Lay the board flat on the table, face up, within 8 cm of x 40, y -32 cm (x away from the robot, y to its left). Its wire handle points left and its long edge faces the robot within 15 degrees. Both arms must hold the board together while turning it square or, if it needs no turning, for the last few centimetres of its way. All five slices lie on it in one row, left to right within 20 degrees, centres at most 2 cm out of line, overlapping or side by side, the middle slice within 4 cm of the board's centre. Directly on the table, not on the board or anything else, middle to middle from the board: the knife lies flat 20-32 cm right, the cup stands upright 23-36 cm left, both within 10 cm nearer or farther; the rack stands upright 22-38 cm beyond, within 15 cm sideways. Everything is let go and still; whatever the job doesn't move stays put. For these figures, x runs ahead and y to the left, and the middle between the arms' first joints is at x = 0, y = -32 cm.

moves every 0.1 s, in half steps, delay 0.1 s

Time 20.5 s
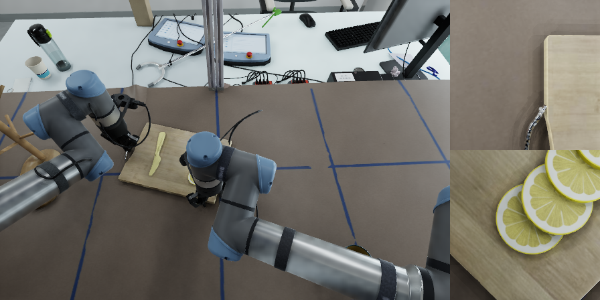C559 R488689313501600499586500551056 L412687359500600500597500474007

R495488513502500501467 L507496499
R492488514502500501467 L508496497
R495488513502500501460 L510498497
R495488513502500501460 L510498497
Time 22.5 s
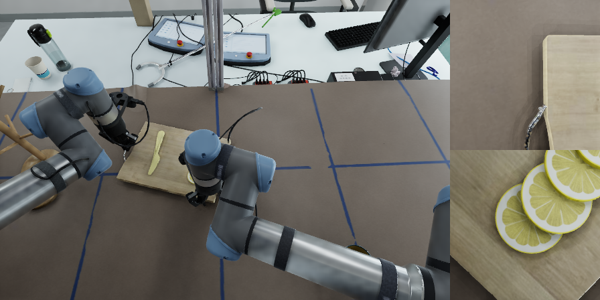C559 R489687312501600499586499551055 L412685358499600500597501475007

R528486485501494503490 L537498457499496497493
R531488482501494503490 L539500453
R531490478501494503490 L541502452499496497493
R530492475501494503490 L541502452499496497493
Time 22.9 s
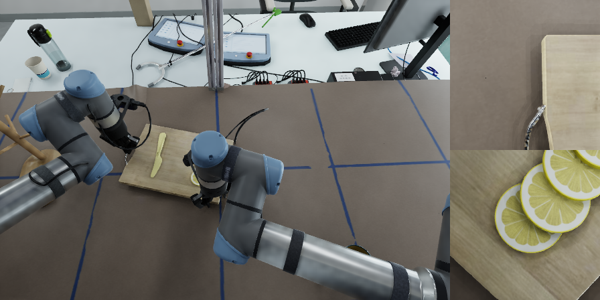C559 R492686311501600499585500552054 L414684354499600500597501477007

R526492478502494501490 L537502457
R525492480502494501490 L537502457500496500493
R525494480502494501490 L538502455
R528494479501494503490 L540502454500496500493
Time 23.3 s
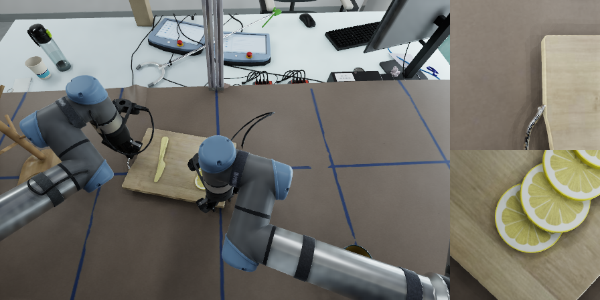C559 R496686308501600499584499554054 L417684350499600500598501479007

R529494477501494503490 L541502452
R530492475501494503490 L541502452499496497493
R530492475501494503490 L541502452
R525492480 L539502458499496497493
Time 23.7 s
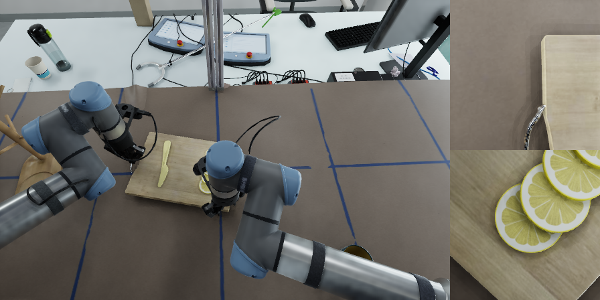C559 R500686304501600499583500556054 L420684345499600500598501481007

R525492480502494501490 L539502458
R525494480502494501490 L539502458499496497493
R526494478502494501490 L540500454
R527494476501494503490 L541500452499496497493
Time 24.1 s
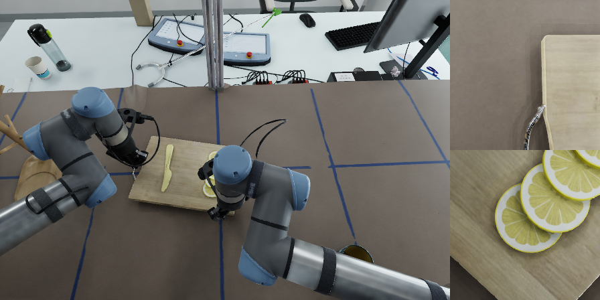C559 R504686302501600499582499557054 L423684340499600500598501483007

R530494475501494503490 L541500452501496498493
R530492475501494503490 L544500451501496498493
R525492480 L539500458
R524492479 L539502458498496499493
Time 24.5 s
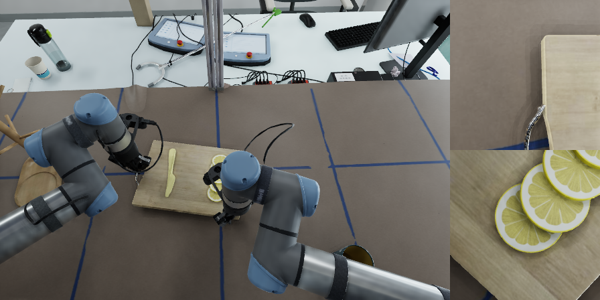C559 R508686298501600499581500559054 L426684336499600500599501485007

R524492479501494503490 L539502458
R526492478501494503490 L540502454498496499493
R527492476501494503490 L541500452
R528492475501494503490 L541500452501496498493
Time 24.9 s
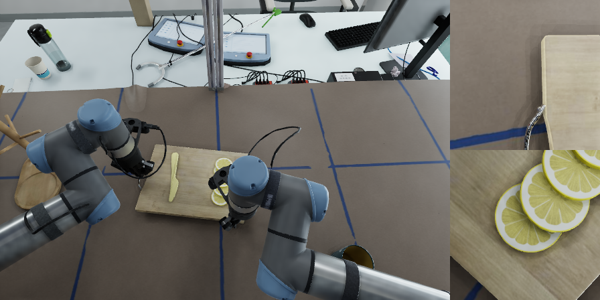C559 R511686296501600499580500560054 L429684332499600500599501487007

R528492475502494501490 L541500452
R524492479502494501490 L539500458501496498493
R524494479502494501490 L537500457
R524494479501494503490 L539500458499496497493
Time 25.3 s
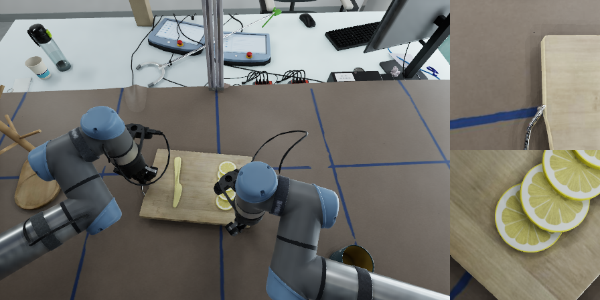C559 R515686292501600499578499562054 L432684326499600500599501489007

R524494478501494503490 L540500456
R527494476501494503490 L540500454499496497493
R527492476501494503490 L541500452
R527492476501494503490 L541500452499496497493
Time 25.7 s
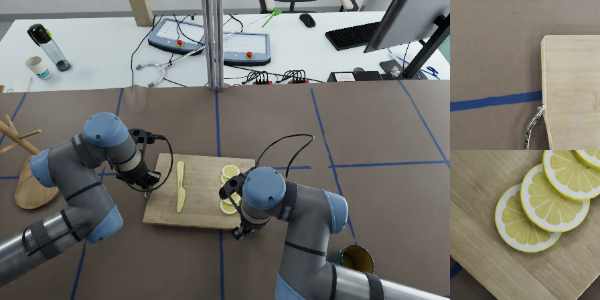C559 R519686290501600499577499564054 L435684322499600500600501491007

R524492479501494503490 L539500458
R524492479501494503490 L539500458499496497493
R524492479501494503490 L539500458
R524494478501494503490 L540500456501496498493
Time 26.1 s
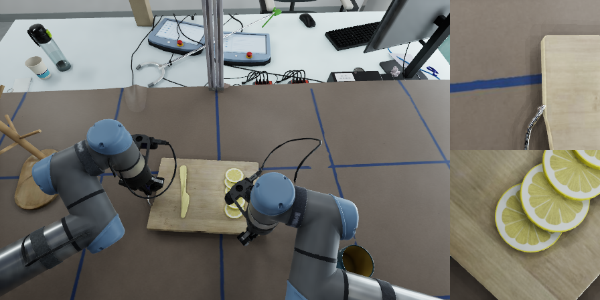C559 R522686287501600499576499565054 L438684317499600500600501493007

R525494476501494503490 L540498454
R525494476501494503490 L541498452501496498493
R525492476501494503490 L541498452
R522492479501494503490 L537500457499496497493
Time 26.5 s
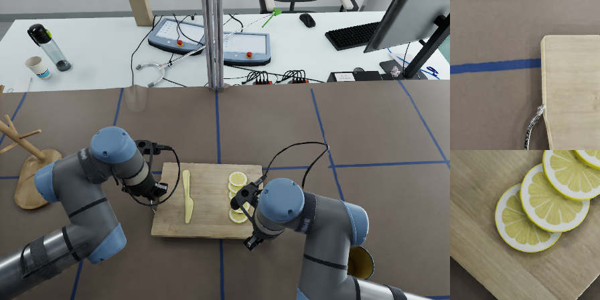C559 R526686284501600499574499567053 L442684312499600500600501495007

R522492479501494503490 L537500457
R522494479501494503490 L537500457499496497493
R524494478501494503490 L540500456
R524494478501494503490 L540500454501496498493
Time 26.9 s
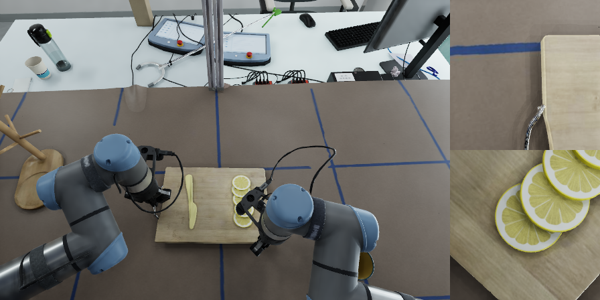C559 R530686281501600499573499569053 L444684308499600500600501497007

R525494476501494503490 L540502454501496498493
R525494476501494503490 L541502452501496498493
R522494479501494503490 L539502458
R518496483 L535506462499496497493
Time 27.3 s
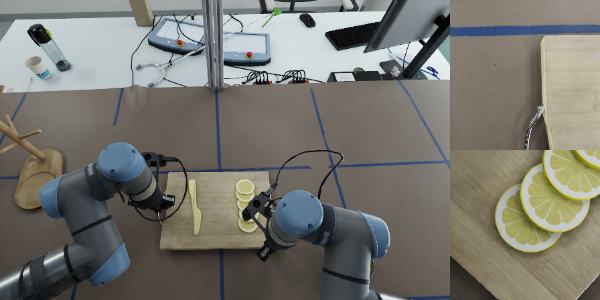C559 R533686278501600499571499570053 L448684303499600500600501499007

R512500486 L531508467
R506502490 L525512476
R502502494 L520512482
R499502497 L518512488
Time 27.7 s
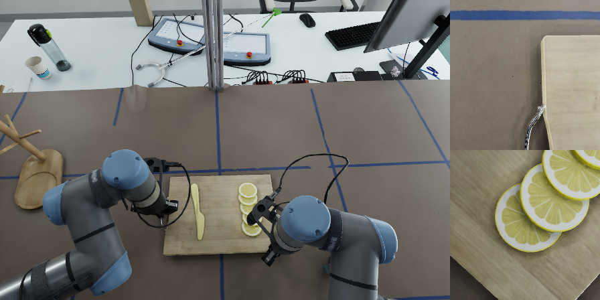C559 R536687276502600499570499571053 L450685300499600500600501501007

R496502500 L516512492
R494500500 L516510493
R494500500 L516508493
R494498500501498503535 L516504493
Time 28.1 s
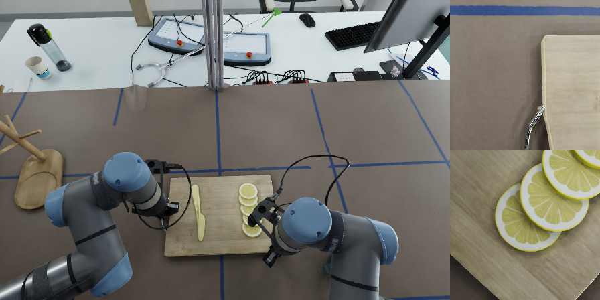C559 R536687275501600500570499571053 L450687299499600500600501501007

R493496501501498503535 L516502493
R493494501501498503536 L516500493
R493494501501498503536 L516500493
R500494500501500503531 L515498495
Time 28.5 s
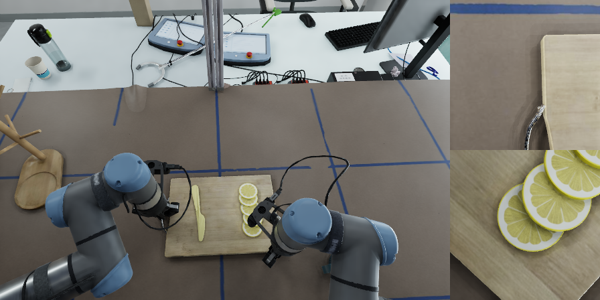C559 R536687275501600500570500572065 L451687299500600500600500501008

R508496497500500500514 L510498497
R513498495 L507498499500500500514
R518498492 L505498498500500500509
R516492493 L503494499500500500509
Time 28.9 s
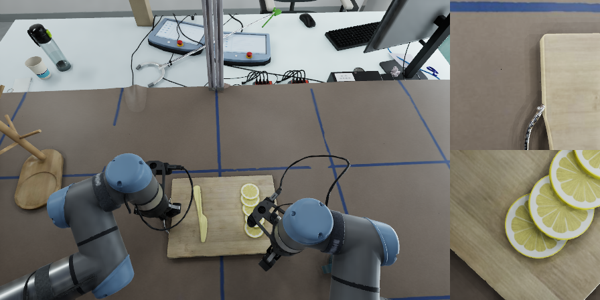C559 R536687275500600500570500572088 L452687298500600500600500500008

R513484495 L500488500500500500509
R510466496 L497474501
R510450497 L493462501
R530424495500500500460 L493438501501500503534
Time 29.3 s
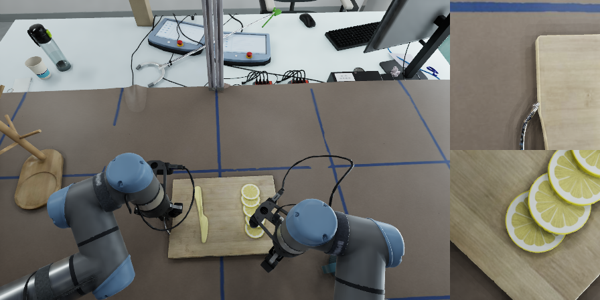C559 R537685274500600500570500572088 L453685298501600500600499500016

R551404493500500500460 L490418503501500503534
R575390485500500500460 L490400503501498503534
R594382480 L490388503499498502534
R609378477500502500466 L488380502499498502521
